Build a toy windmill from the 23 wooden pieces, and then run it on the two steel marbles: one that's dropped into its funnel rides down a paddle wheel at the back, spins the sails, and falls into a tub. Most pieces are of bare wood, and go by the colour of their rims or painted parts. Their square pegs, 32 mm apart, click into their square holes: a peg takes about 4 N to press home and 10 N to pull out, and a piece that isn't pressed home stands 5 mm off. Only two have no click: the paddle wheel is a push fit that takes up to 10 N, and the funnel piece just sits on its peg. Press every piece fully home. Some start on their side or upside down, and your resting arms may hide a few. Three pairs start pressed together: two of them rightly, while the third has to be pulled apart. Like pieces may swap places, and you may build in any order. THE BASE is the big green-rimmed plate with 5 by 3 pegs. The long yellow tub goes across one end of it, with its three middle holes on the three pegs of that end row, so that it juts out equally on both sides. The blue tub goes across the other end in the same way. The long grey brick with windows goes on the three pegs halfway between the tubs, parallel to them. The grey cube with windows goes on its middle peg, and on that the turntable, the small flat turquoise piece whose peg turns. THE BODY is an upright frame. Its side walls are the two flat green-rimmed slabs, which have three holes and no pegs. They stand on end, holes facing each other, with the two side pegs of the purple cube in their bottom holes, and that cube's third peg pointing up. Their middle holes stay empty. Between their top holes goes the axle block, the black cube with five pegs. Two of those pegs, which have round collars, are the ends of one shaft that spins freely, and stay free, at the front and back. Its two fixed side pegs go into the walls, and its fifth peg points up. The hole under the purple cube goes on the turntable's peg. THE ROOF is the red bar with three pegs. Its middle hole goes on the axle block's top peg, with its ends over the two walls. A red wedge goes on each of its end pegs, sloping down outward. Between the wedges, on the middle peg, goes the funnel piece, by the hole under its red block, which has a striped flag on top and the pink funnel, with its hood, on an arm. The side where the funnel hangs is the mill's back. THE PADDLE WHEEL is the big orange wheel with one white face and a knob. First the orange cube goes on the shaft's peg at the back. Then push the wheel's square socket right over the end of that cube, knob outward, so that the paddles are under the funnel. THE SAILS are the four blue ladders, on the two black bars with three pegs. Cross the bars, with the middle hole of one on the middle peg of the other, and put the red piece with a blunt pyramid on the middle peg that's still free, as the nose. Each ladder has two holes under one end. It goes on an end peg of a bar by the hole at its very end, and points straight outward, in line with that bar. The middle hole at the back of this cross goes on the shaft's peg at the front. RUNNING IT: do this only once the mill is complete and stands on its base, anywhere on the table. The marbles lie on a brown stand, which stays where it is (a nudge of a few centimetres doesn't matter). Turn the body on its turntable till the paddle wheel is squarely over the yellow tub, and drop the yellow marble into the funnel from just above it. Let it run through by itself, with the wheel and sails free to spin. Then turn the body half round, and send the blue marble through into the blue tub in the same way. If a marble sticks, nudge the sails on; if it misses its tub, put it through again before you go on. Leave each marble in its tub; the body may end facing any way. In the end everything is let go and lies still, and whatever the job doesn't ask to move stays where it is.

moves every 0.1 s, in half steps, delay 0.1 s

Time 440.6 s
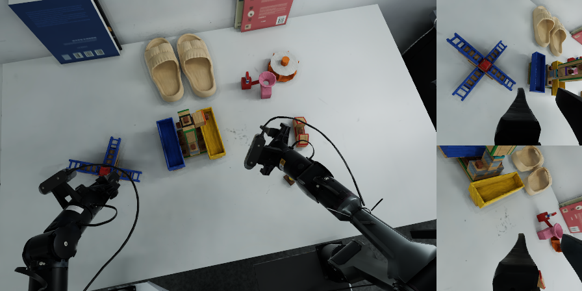C573 R527695314461564566534443575051 L434681285511574567583456534047

R542524523484536526500
R543526521485538527500
R547528520485538527500
R549528518487538526500
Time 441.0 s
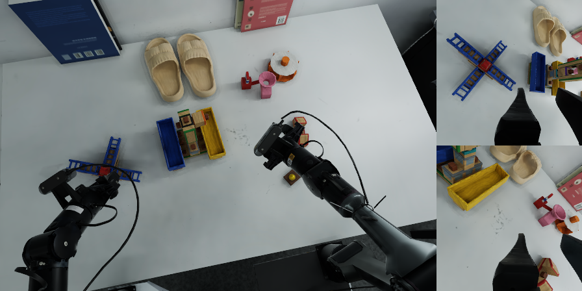C573 R536699318467564570560458568051 L434681285511574567583456534047

R551530515487540526500
R553530514488540524500
R556534511487540523500
R557534507488540522500
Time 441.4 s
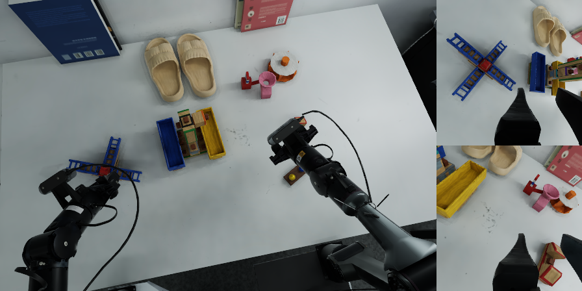C573 R545702321473564572580473553051 L434681285511574567583456534047

R560538504488540522500
R561540499488540519500
R558542497489538517500
R552538494489534515500
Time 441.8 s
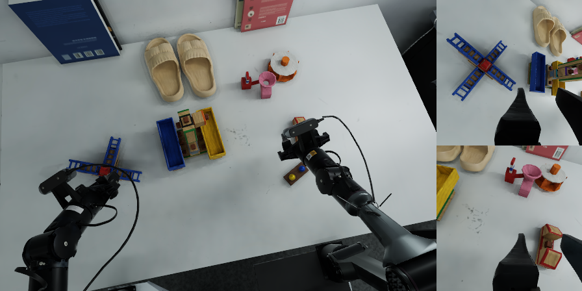C573 R554708321482566573594488533051 L434681285511574567583456534047

R542534493492528512500
R534528493492522509500
R527526492493518507500
R522524491493514504500
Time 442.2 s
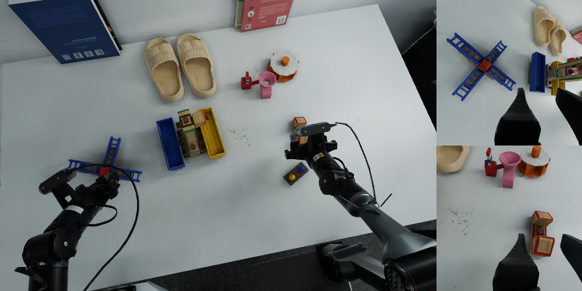C573 R561712320490567573598496517051 L434681285511574567583456534047

R518520492494512503500
R517518494494510503500
R515518495496508502500
R514520494494506500500
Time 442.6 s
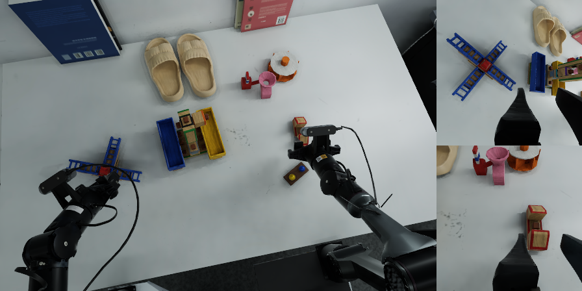C573 R565714319493569572600501509051 L434681285511574567583456534047

R514518494494506500500
R507514496
R503512497
R501510499
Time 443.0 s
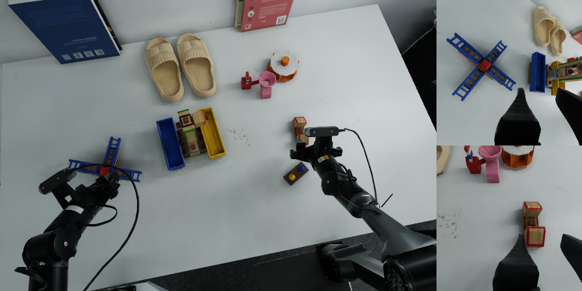C573 R567715319495570572600502505051 L434681285511574567583456534047

R500510497
R500508497
R500508497
R499506499
R500504500
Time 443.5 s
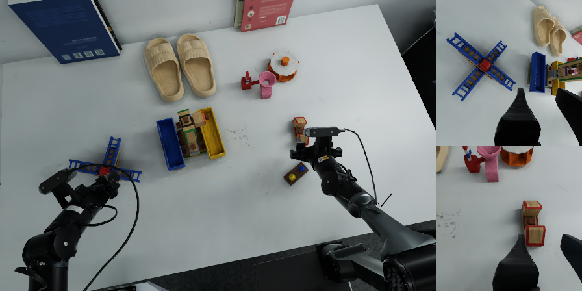C573 R567716318495570571600502505051 L434681285511574567583456534047

hold
hold
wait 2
R499518510
R496534521
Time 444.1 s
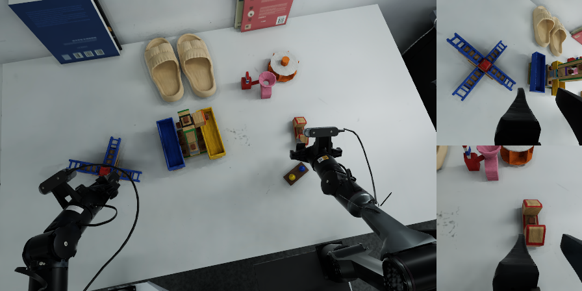C573 R567717318496571571600501505051 L434681285511574567583456534047

R497538527503500503500
R495534528
R495524526506498503500
R495520523
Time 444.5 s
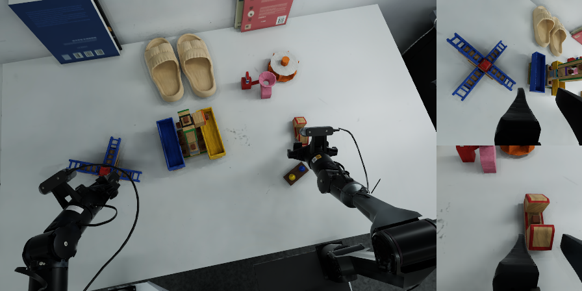C573 R567724321496572570600501506051 L434681285511574567583456534047

R496510519
R498498514
R496492513506500503466
R498490511506500503466
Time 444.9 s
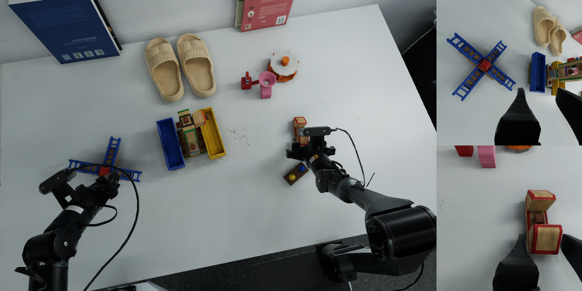C573 R567727322495572570600500506044 L434681285511574567583456534047

R496490510504500501481
R496490510504500501488
R497492509504500501488
R497492509503500503488
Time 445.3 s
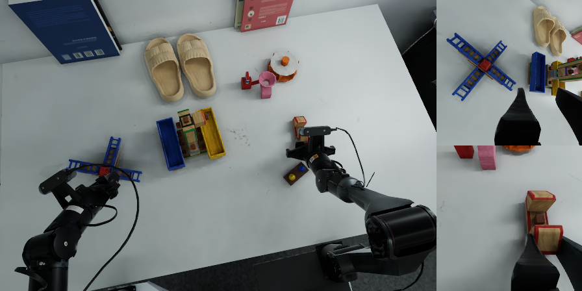C573 R567727323495571570600501506031 L434681285511574567583456534047

R499476504
R500460503500500500490
R501450499
R501446496
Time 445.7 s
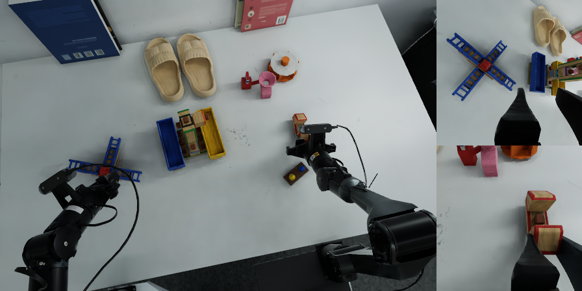C573 R566723324494570571600501507031 L434681285511574567583456534047

R503466494
R501484493
R500494494
R501496496
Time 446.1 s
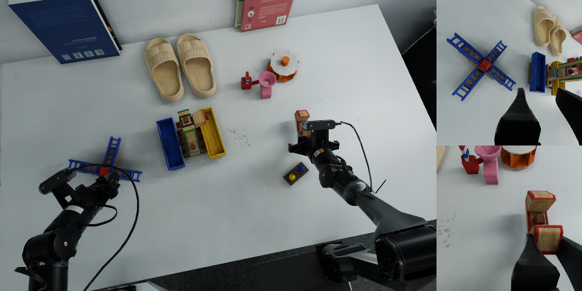C573 R566718324495570571600501506031 L434681285511574567583456534047

R500496497
R500494497
R500496497
hold
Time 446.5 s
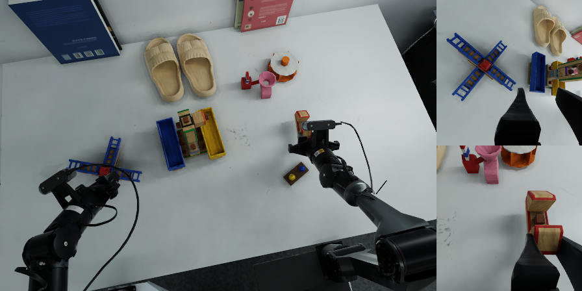C573 R566718324495571571600501507031 L434681285511574567583456534047

hold
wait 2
R467472518504492504490
R432446535507484510490
R405428543510478512490
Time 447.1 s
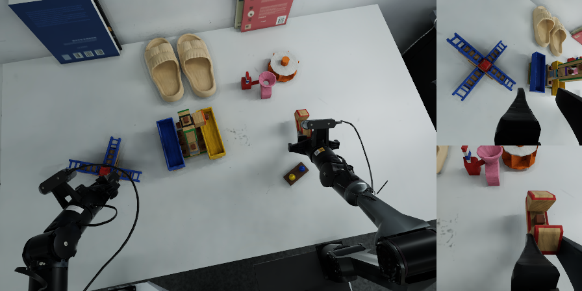C573 R564716325493570571600502508031 L434681285511574567583456534047

R394424540509476514490
R389426531505476513490
R388428527503474511490
R385434518500474508490
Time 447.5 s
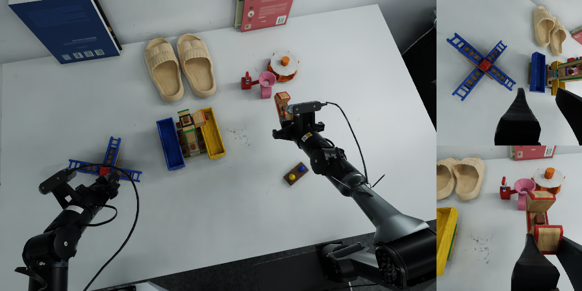C573 R548702333478564573597509521031 L434681285511574567583456534047

R383438514497476506490
R383446505494478503490
R384450501493480499490
R397460497494482497490
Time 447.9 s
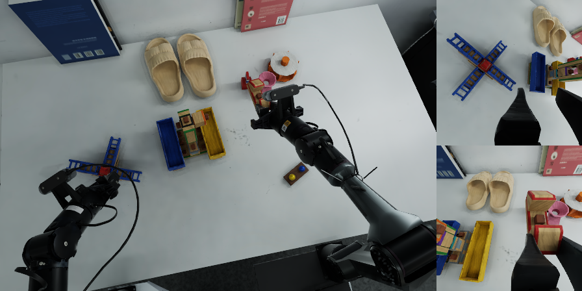C573 R528689336465562570593514534031 L434681285511574567583456534047

R408468493493486496490
R416474490493488496490
R446490493494494497490
R447490489494496495490
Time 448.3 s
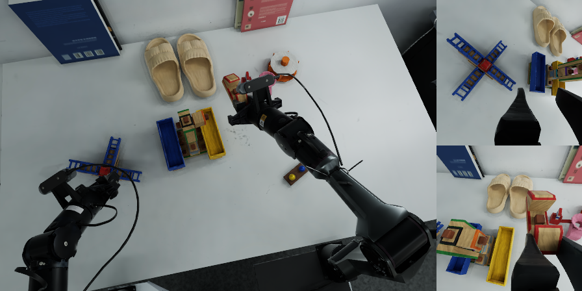C573 R513681335459564565590515542031 L434681285511574567583456534047

R434488485496494493490
R424480484494494492490
R420478474494496492490
R422480469494502489490
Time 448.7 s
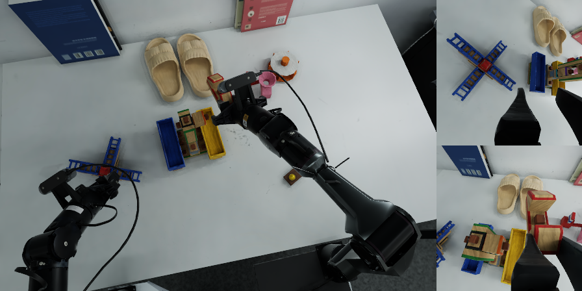C573 R502677333459566562589513544031 L434681285511574567583456534047

R427484467494504489490
R432488461497510486490
R441492458498514487490
R450494459500516489490
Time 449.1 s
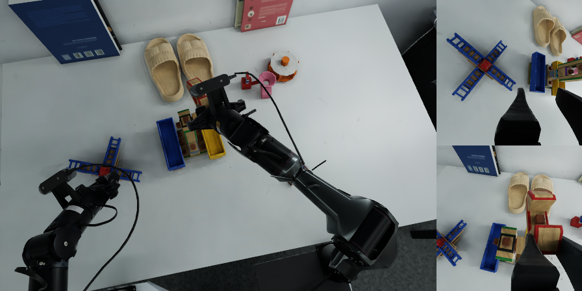C573 R490672327464570562590510542031 L434681285511574567583456534047

R464496469501512490490
R474504473501512490490
R484510477501512490490
R488512478501512493490
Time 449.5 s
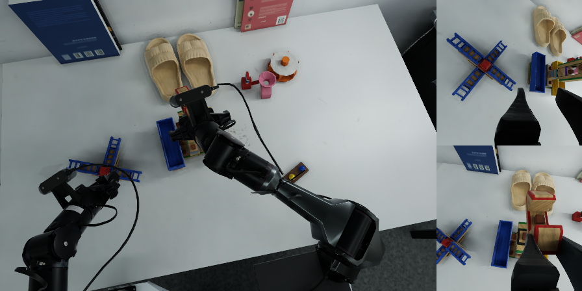C573 R483671321471572563593505537031 L434681285511574567583456534047

R489512482503510494490
R488510483503510494490
R490510485503508494490
R491510486503508494490
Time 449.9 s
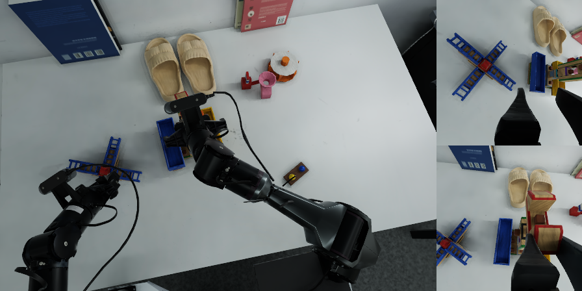C573 R482672317476572565595503532031 L434681285511574567583456534047

R494508492503506494490
R494512497504504496490
R496514499
R497514500
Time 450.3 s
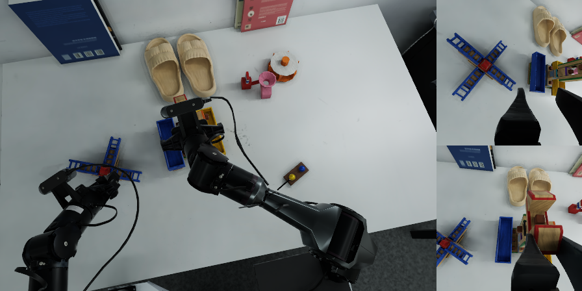C573 R481672316478572566596502530031 L434681285511574567583456534047

R497514500
R496514499
R494512500
R494512500
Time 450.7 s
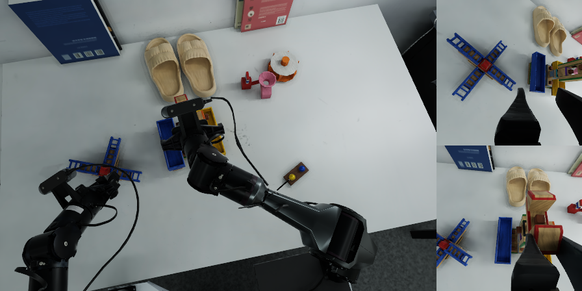C573 R481672316479572566596502529031 L434681285511574567583456534047

R496512502
R497508500
R497504500
hold
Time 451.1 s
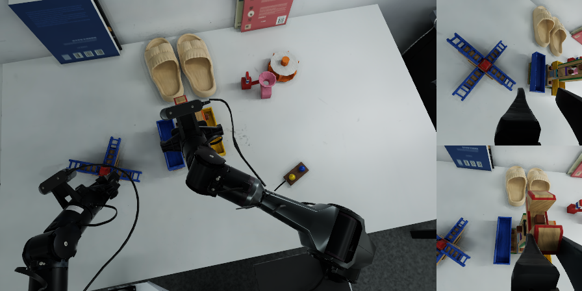C573 R481674316480572567596500529031 L434681285511574567583456534047

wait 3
R503502503
R504506504
R503508503
R501510501
R501506501
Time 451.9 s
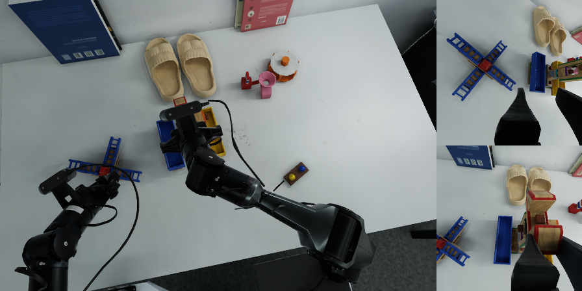C573 R480675316480572567596500530031 L434681285511574567583456534047

R503504500
hold
R503498500
R503496500
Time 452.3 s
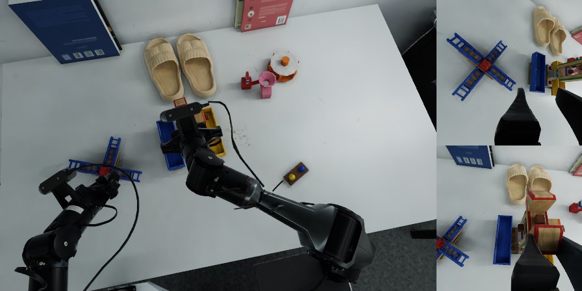C573 R480677316480572567596500530031 L434681285511574567583456534047

R503494500
R503494500
R503496500
R503496500
R503496500
R503496500
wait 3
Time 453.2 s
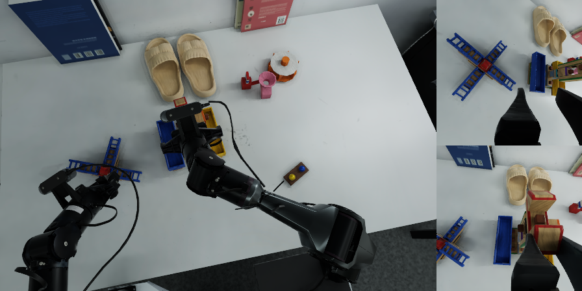C573 R480676316479571567596500530031 L434681285511574567583456534047

hold
R501502501
R503502503
R503502503
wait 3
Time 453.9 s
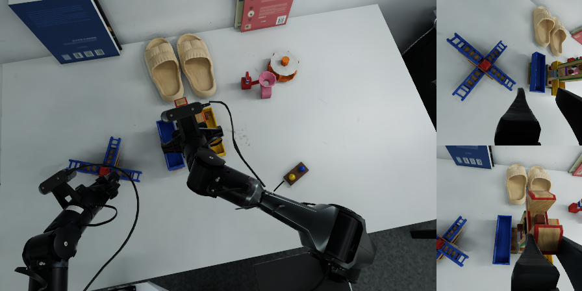C573 R481676316480572567596500529031 L434681285511574567583456534047

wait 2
R500502500
R500504500
R499506501
R499508501
R499510501
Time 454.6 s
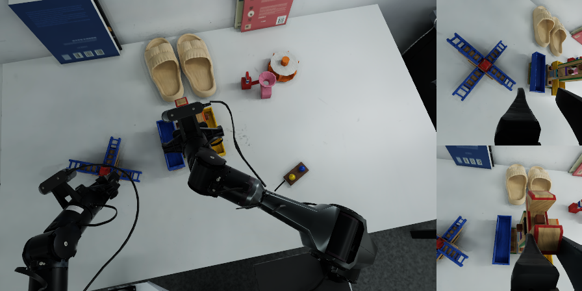C573 R481676316479571567596500530031 L434681285511574567583456534047

R499516501499500501490
R497520503497500503490
R501536499494502497490
R504542496490504493490
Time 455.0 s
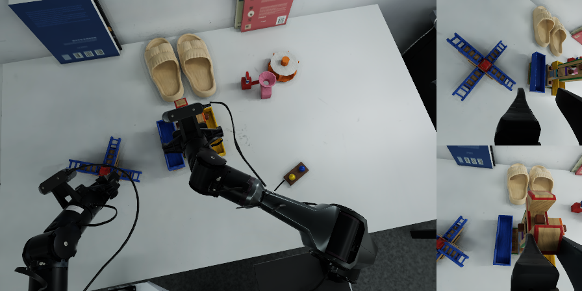C573 R481678316478571567595501530031 L434681285511574567583456534047

R507544496490504493490
R508552494488504489490
R508562491487504488490
R510566490485506486490
R511570491485506486490
R512572490484506485490
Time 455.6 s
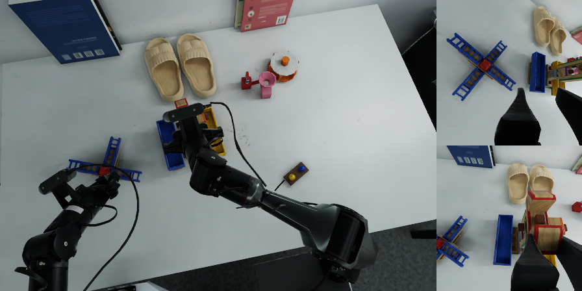C573 R481679316478571566595502530031 L434681285511574567583456534047

R512576487482506484490
R512578487482506484490
R514580485482506484490
R514580485482506484490
R512578487482506484490
R512580487482506484490
R514580485482506484490
R514578485482506484490
R512578487482506484490
R512574487482506484490
R512574487482506484490
R514574488482506484490
R514574488482506484490
R512574487484506485490
R512574487484506485490
R512574487482506484490
R512574487482506484490
R512574487482506484490
R512574487484506485490
R500500500500500500490
hold
R501510499
R503512497
R503504500499490499490
R504498501500478500490
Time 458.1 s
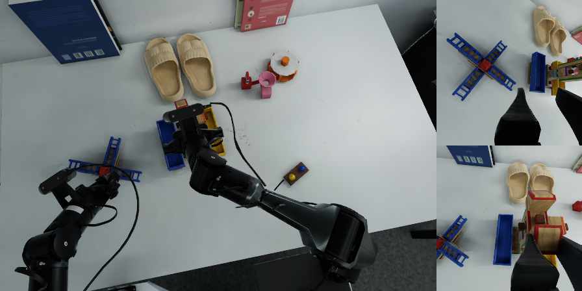C573 R481679316478572566595502530031 L434681285511574567583456534047

R506498503501470499490
R506496503503466500490
R504498501503466500490
R506496503503466500490
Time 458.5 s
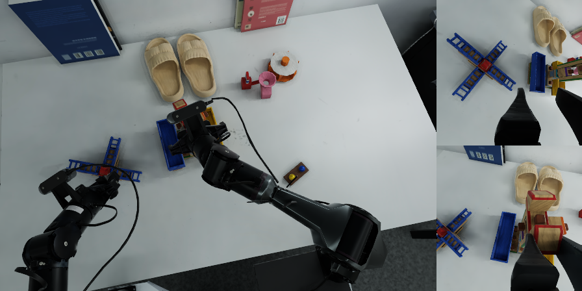C573 R482679316467572562589502545031 L434681285511574567583456534047

R501496501500478500490
R500496500500488500490
hold
hold
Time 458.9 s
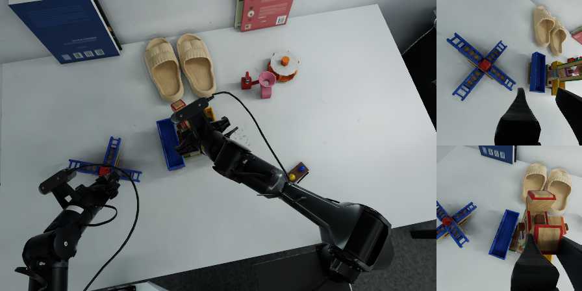C573 R482679317461572557584502555031 L434681285511574567583456534047

R499496499
hold
hold
hold
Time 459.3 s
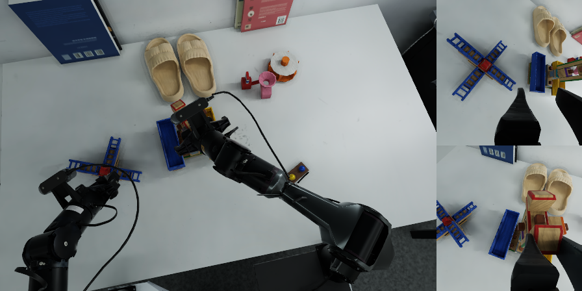C573 R482679317460572557583502555031 L434681285511574567583456534047

hold
L496520504486492498500
L489538509474484495500
L483550512464476494500
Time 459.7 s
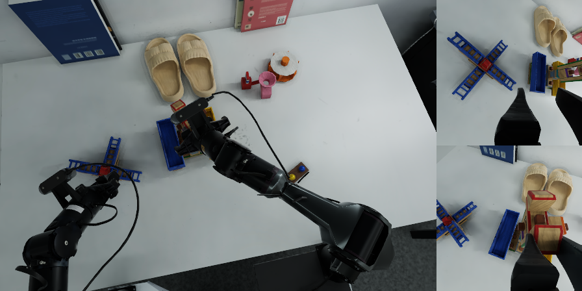C573 R482679317460572557583502555031 L433683285510575565582456538047

L481556512463474496500
L479556511463472498500
L478554512466470501500
L475550512468466505500
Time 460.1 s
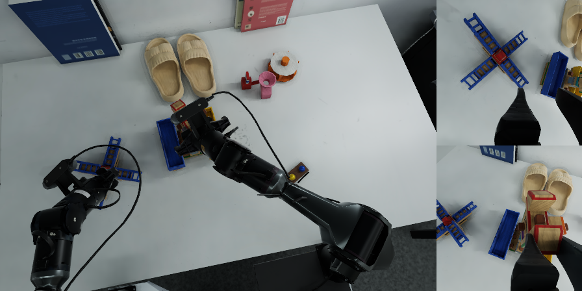C573 R482679317460572557583502555031 L430691287503586550573464558047

L472550512469466507500
L469548512472464509505
L469546512474464514505
L468542514477462516500
